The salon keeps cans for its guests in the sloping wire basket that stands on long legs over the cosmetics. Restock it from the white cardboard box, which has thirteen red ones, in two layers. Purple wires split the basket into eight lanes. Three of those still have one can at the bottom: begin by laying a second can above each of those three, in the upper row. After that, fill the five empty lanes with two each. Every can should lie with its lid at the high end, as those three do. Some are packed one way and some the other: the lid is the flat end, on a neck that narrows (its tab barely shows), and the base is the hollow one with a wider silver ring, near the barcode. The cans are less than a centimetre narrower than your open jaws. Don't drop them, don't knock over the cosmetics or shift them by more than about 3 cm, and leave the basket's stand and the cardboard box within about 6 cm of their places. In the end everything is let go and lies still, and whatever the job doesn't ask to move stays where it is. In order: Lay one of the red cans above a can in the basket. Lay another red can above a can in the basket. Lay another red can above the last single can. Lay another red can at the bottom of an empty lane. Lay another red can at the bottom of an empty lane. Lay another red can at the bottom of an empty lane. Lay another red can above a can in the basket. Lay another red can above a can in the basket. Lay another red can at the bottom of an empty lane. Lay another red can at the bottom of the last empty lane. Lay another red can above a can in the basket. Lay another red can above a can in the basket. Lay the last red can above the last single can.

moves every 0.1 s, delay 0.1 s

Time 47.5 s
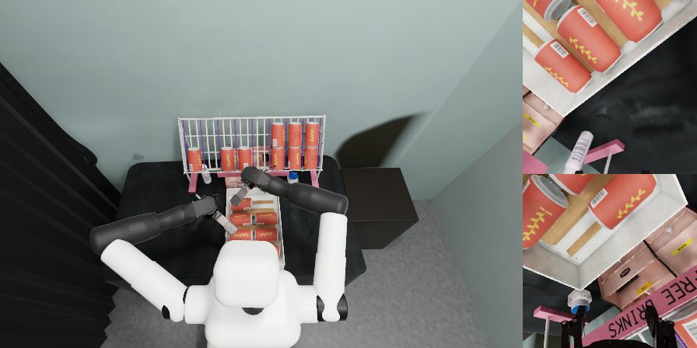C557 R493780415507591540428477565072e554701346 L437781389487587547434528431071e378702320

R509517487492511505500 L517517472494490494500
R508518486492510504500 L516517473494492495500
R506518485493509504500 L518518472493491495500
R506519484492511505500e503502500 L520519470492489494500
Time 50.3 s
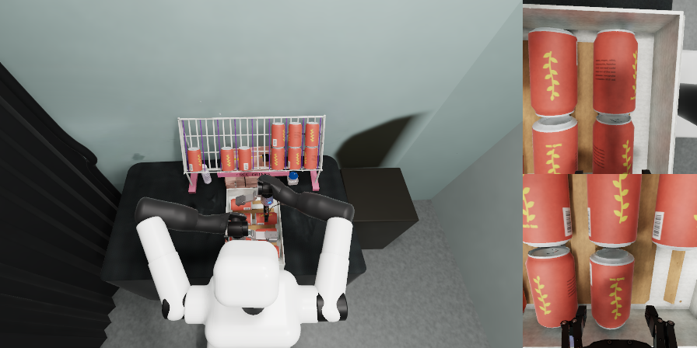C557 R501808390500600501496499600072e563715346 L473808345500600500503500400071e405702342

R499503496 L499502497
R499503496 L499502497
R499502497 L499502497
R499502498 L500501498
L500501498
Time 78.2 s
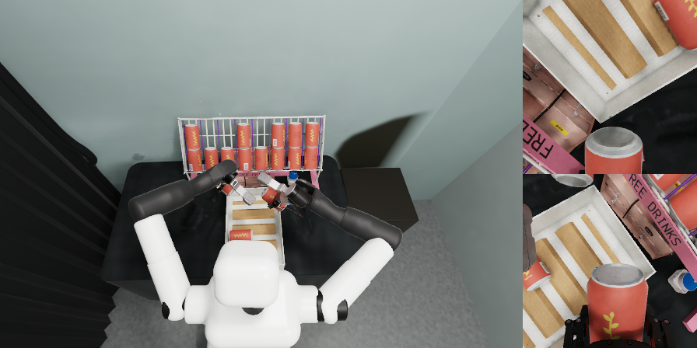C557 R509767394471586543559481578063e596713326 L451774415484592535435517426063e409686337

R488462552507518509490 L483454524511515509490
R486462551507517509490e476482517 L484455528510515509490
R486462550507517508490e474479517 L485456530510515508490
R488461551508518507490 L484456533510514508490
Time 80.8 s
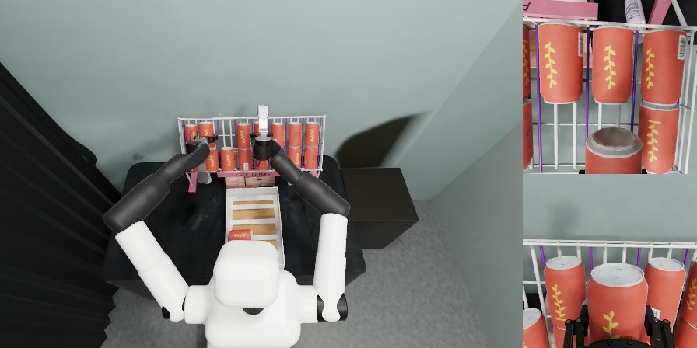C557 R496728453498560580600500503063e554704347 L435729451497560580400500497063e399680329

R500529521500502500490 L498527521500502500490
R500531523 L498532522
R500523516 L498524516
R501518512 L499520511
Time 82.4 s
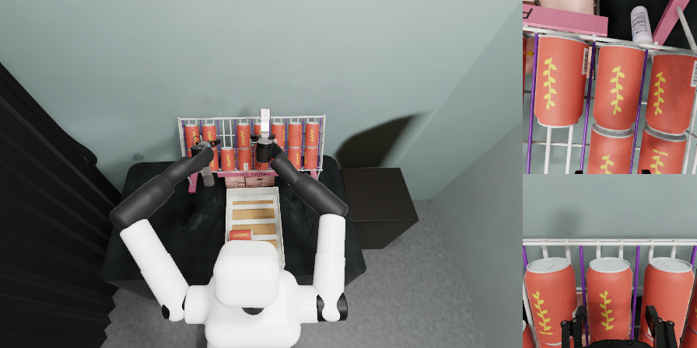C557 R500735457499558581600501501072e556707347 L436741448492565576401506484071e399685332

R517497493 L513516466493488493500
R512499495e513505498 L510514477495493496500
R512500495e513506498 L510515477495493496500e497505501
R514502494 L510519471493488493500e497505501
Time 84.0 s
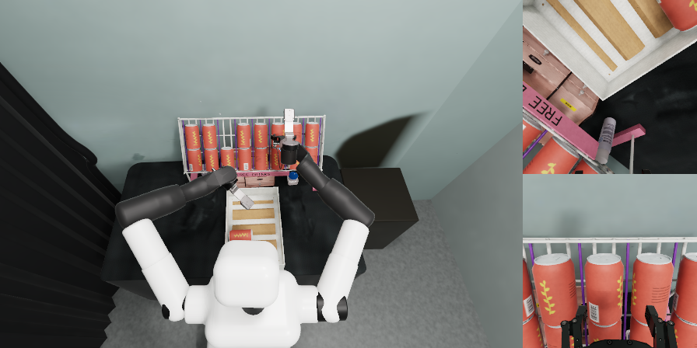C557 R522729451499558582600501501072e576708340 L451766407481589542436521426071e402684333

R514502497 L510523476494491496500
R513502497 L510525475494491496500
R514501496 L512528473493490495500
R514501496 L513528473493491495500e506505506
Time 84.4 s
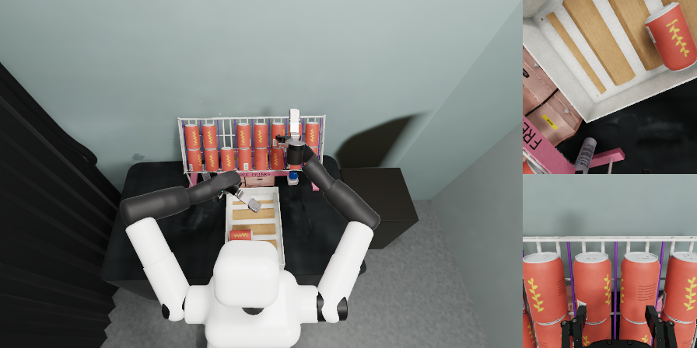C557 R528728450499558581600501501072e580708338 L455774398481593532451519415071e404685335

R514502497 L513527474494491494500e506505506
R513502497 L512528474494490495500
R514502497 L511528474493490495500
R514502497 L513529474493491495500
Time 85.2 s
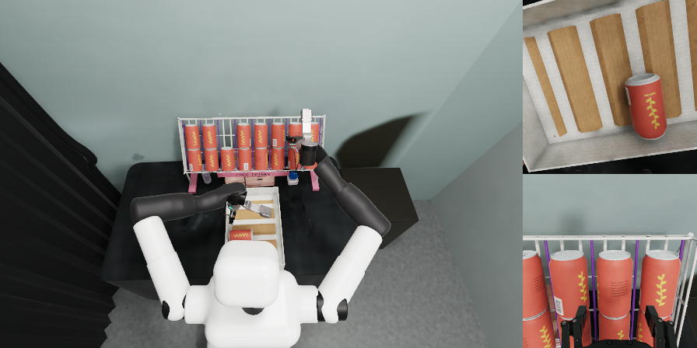C557 R539727448499558581600501501072e587708333 L464794380490599513482511402071e404698340

R512502497 L513528474494491495500
R508502498 L508519482496495496500
R507502498e504506498 L507516484496496497500e500507501
R507503498e504506498 L507515485496495497500e502506502
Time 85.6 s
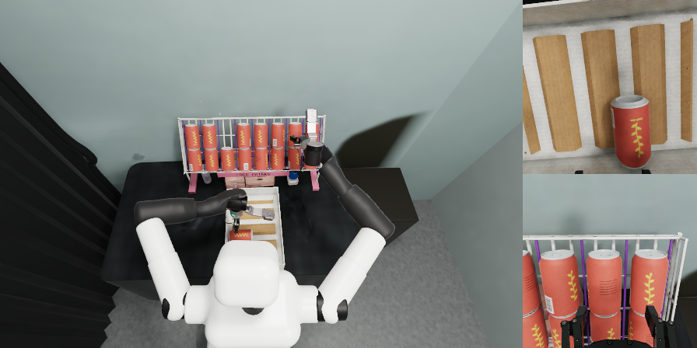C557 R542726447499558582600501501072e589708332 L468801373495600507494506400071e403706342

R506505498 L504515486496496498500
R505505498 L504513487496497498500
R504505498 L504511489497497498500
R504505498 L504509491498498498500
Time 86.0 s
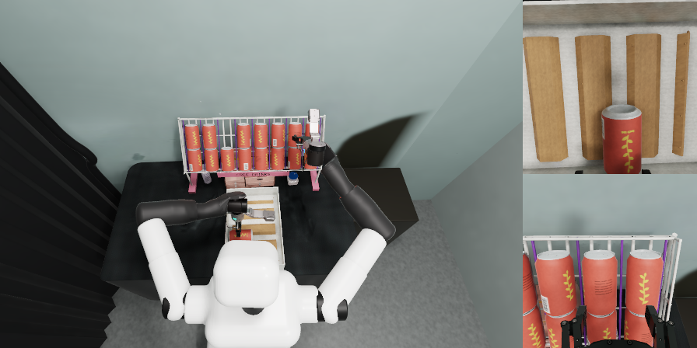C557 R544726447499558582600501501072e590709331 L469805370497600503499503400071e403708342

R503505498 L504509491498498498500e503497501
R503504498 L504508490498498499500e505494502
R503504498 L502507493499499500500
R503504498 L502507491498499499500
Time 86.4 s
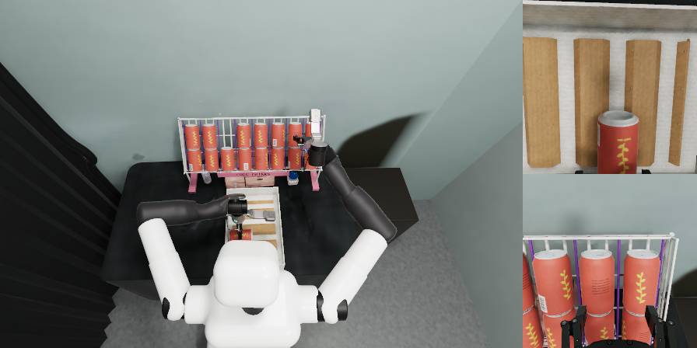C557 R545726446499558581600501501072e591709330 L471807369499600502503502400071e403709342

R502504499 L502506492
R501504499 L501504494e502496501
R501505499 L501503496e503495501
R501504499 L500502497
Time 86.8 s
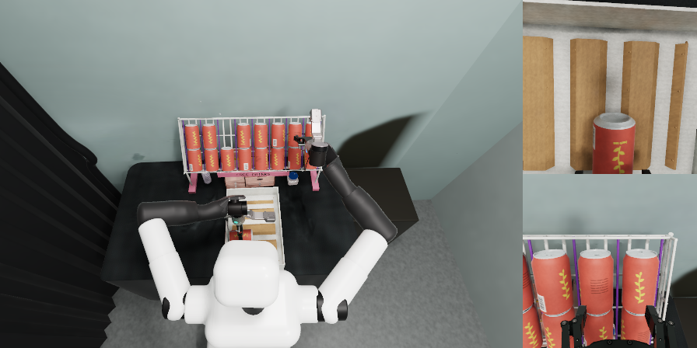C557 R546726446499558581600501501072e591709330 L471808367500600501504501400071e403709342

R501504499 L500503496
R500504499 L500503497
R500503499 L501502496
R500502499 L500501497
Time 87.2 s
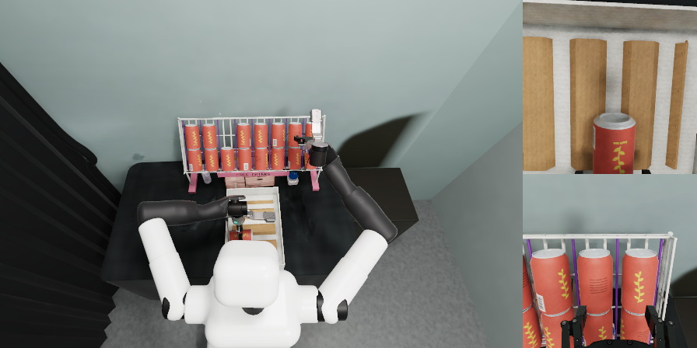C557 R546726446499558581600501501072e591709330 L471809367500600501504501400071e404708342

L500501498
hold
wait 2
L501511500
L501522499
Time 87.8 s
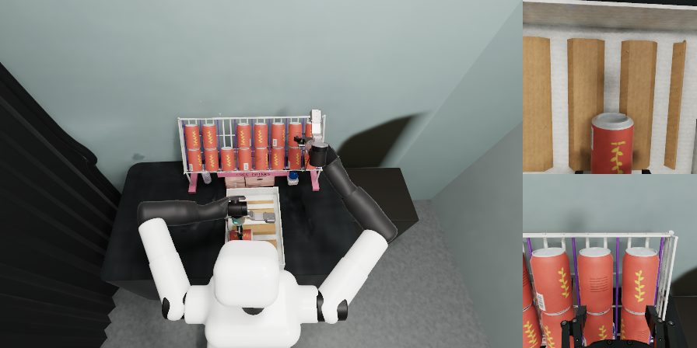C557 R546726446499558581600501501072e591709330 L471810367500600501503501400071e404710343

L500530498
L500532499e511509506
L500524499e511502505
L497515501
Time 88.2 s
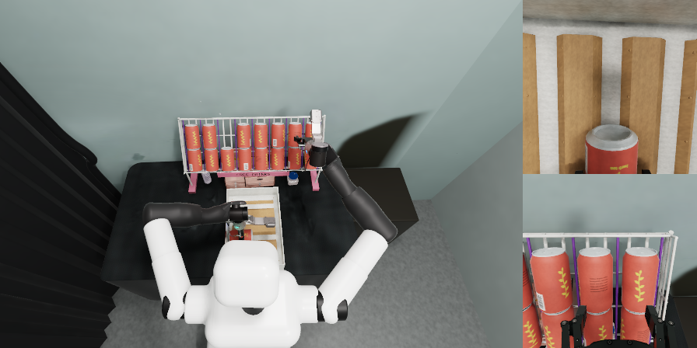C557 R546726446499558581600501501072e591709330 L472821366500600500503500400071e406714344

L499506502500501500479
L499503501500501500479
L500501501500500500486
L500500501500500500489e505494502
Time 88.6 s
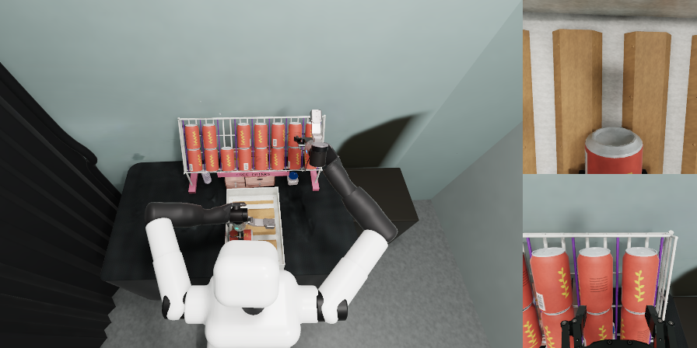C557 R546726446499558581600501501072e591709330 L471823366500600500503500400063e408714345

L500491501500500500489e504485501
L500482501500500500489
L503472510504507504490
L506467519508513507490
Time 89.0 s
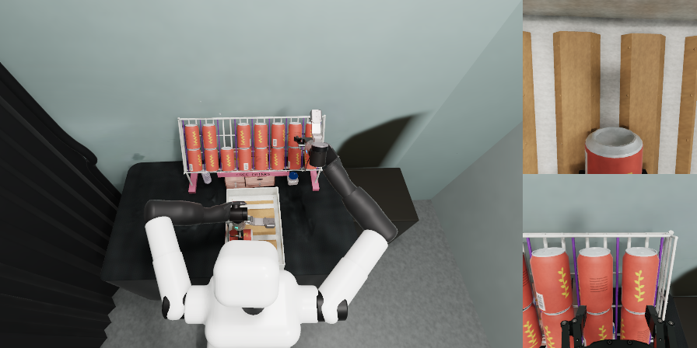C557 R546726446499558581600501501072e591709330 L471818366498600500499500400063e411707345

L506463528509517508490
L503461531509517509490e533453497
L499458538510516509490e530454492
L496456542510516509490
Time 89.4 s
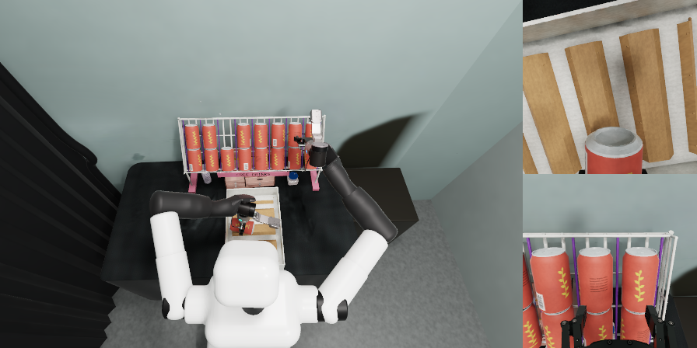C557 R546726446499558581600501501072e591709330 L473806375490599512477509403063e419694344

L492455544510515509490
L491454544510516509490
L490454544510516509490e503479489
L489454545510515509490e497486490
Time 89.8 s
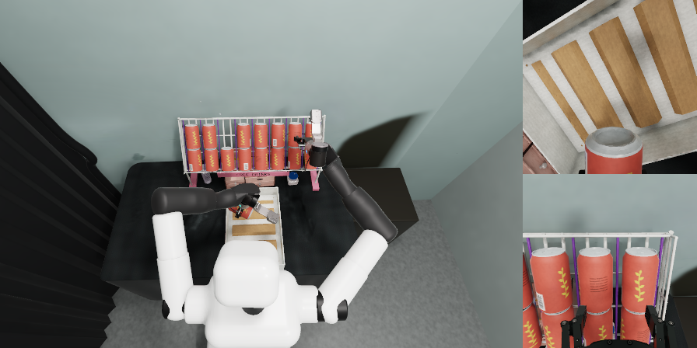C557 R546726446499558581600501501072e591709330 L470787394481594530449517416063e426679339

L490455544509515507490
L489453544509515507490
L486452545509514508490
L486452545509515509490e489496495
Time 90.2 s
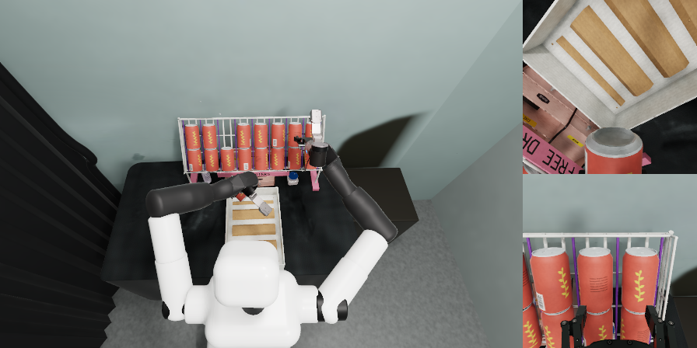C557 R546726446499558581600501501072e591709330 L467772408481588542431519430063e425675336

L486453544510515509490e485501497
L488457542509514506490
L488457541508515507490
L486454542509515508490
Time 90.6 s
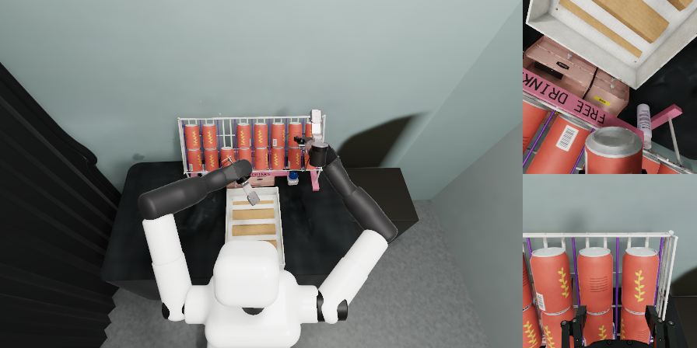C557 R546726446499558581600501501072e591709330 L462754427483579559413515454063e421674334

L486456541510515508490e487504499
L486458539510515508490e484508501
L489464534509514507490
L490466531509514507490
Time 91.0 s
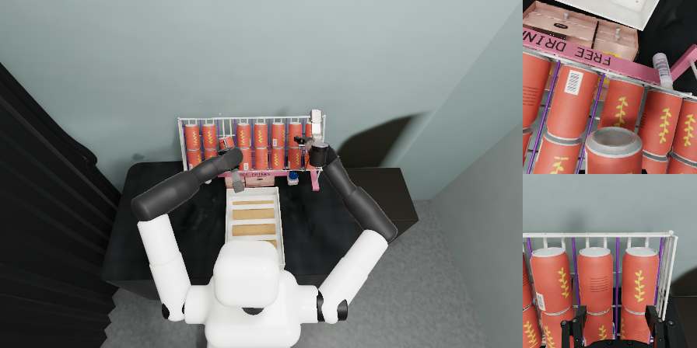C557 R546726446499558581600501501072e591709330 L459740441488570570404509475063e418674333

L491470526509515508490
L490472522509515508490e484506498
L493483512505508504490e486507500
L497492505
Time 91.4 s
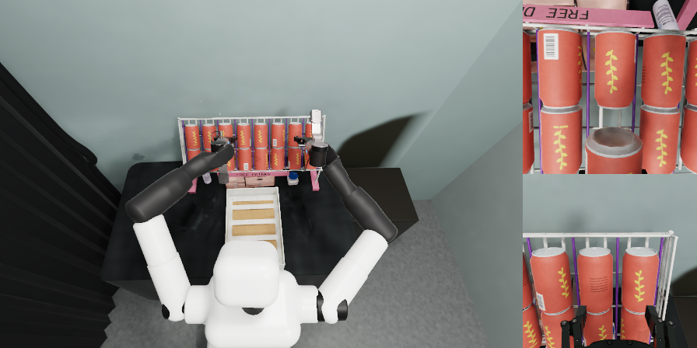C557 R546726446499558581600501501072e591709330 L455730451497561579400499497063e414675333

L501495502
L500494502
L500494502
L501494502
L500495502
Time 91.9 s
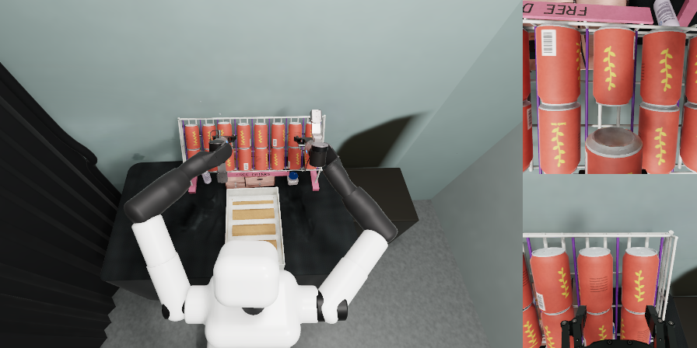C557 R546726446499558581600501501072e591709330 L456730451498561579400500497063e413676333

L500497501
L500497501
L500498500
hold
hold
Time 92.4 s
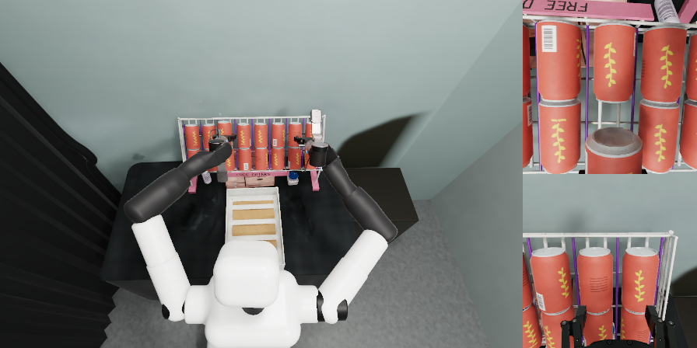C557 R546726446499558581600501501072e591709330 L456729451498560580400500497063e413676333

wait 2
L500509508
L499518516501502501490
L498528521
L496532522e505527519
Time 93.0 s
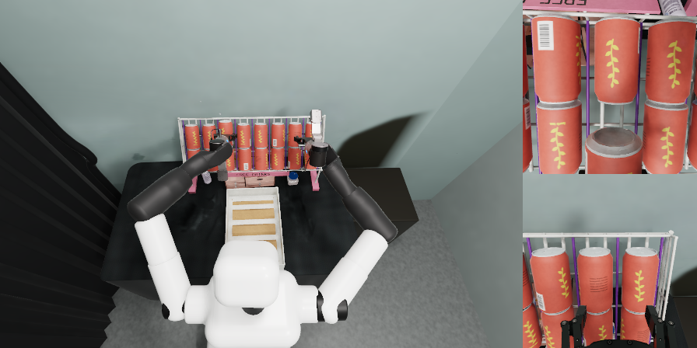C557 R546726446499558581600501501072e591709330 L456734457499559581400499499063e415679336

L497523516e502523514
L499519511
L500516511
L500513508499500500514
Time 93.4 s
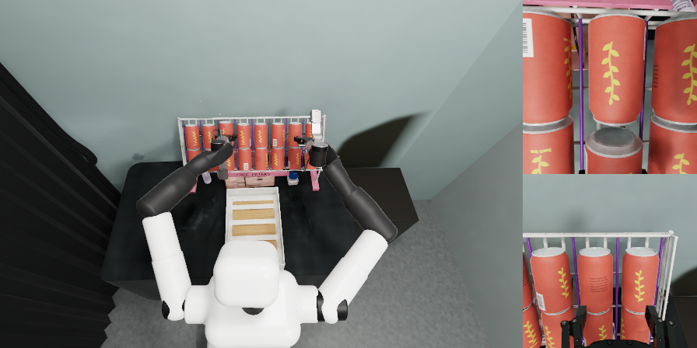C557 R546726446499558581600501501072e591709330 L455741463499559581400499499063e417686340

L499509504499500500510
L499505501499500500508
L500507499
L501500490
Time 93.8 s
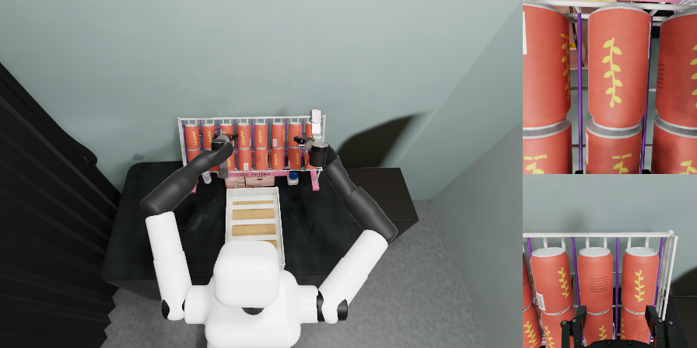C557 R546726446499558581600501501072e591709330 L455741464499559581400500499071e417686341

L501494481
L502485474
L502482470
L503480469e478487483
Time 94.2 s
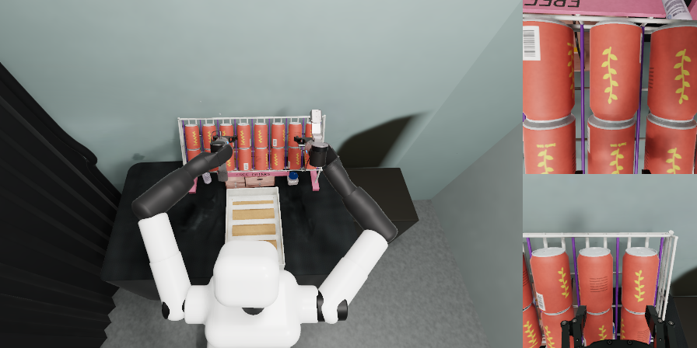C557 R546726446499558581600501501072e591709330 L455736455499559581400499499071e412682337

L503481470e479490483
L503485473
L503487476
L501495486
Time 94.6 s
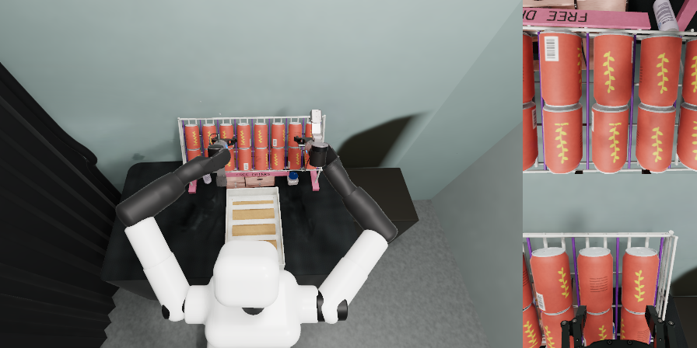C557 R546726446499558581600501501072e591709330 L456727445499559581400500499071e406678331

L501501495
L499505498
L499506498
L499506498
L500506498
L500504499
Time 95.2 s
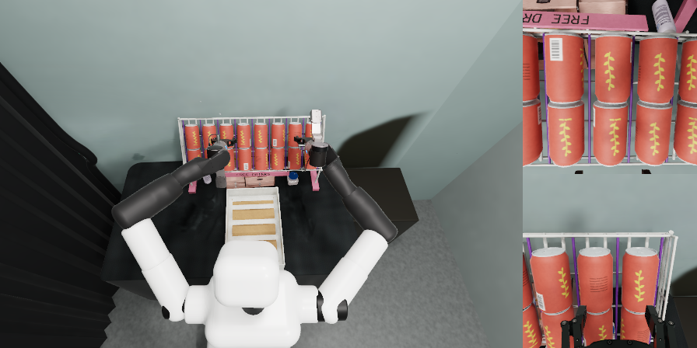C557 R546726446499558581600501501072e591709330 L456727444499559581400500499071e405677330

L499504499
L499502500
hold
hold
